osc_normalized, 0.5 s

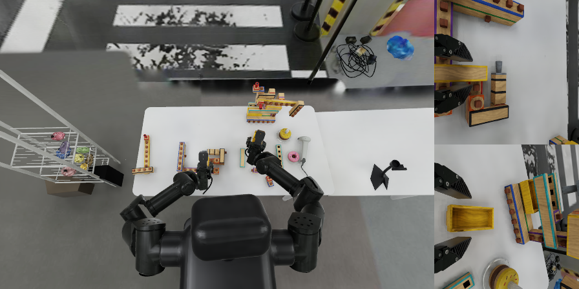R 576 -230 61, 67 -23 -70, -33 -94 0, 69. L 425 91 69, 60 -3 -80, -4 -100 0, 42. Camera 47 22 1337, 37 0 -93, -2 -100 -1

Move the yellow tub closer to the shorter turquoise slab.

[0.152, -0.053, -0.164, -0.002, 0.001, 0.003, -0.31, 0.001, 0.003, -0.003, 0.000, 0.000, 0.000, 0.19]
